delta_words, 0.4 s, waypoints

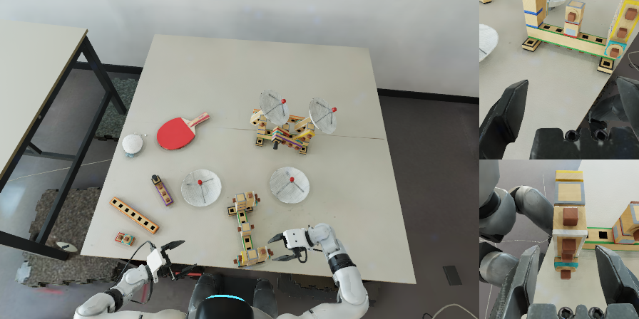R 118 908 157, -84 51 -20, -22 1 97, 51. L -156 927 149, 84 26 48, 52 -11 -85, 83. Camera 1050, 1 88 47, 100 -1 0

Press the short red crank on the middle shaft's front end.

R right 1 up 1 tipaway 0 open 1 L left 101 down 18 away 16 tipnear 8 ccw 15 tipleft 9 open 1
